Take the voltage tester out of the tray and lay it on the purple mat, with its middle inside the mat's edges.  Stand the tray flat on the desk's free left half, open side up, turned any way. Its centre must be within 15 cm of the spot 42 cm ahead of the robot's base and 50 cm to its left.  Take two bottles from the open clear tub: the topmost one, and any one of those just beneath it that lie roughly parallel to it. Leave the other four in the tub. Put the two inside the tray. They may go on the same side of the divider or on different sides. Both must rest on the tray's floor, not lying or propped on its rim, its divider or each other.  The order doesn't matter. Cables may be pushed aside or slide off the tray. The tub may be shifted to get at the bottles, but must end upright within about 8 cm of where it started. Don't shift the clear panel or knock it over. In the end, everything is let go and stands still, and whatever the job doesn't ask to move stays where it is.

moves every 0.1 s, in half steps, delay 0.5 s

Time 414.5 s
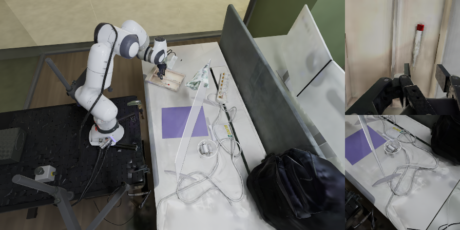C558 R481780510501600500464500407042e437638433

R517546498502516501500
R512538501503514502500
R508530503503512502500
R506526505503510502500
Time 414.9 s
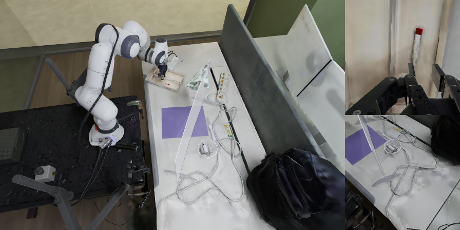C558 R483782509500600499462499407031e438639434

R505522504503510502500
R503518502502508501500
R503516502502508501500
R502518504502508501500
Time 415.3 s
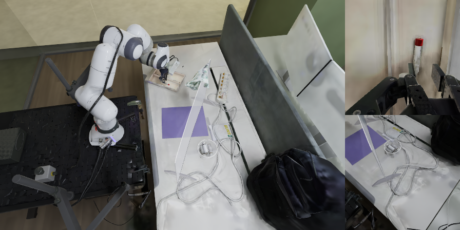C558 R485790508500600499458499409031e441643437

R502518504502508501500
R500516503502508501500
R500510503502506501500
R500506503502506501500
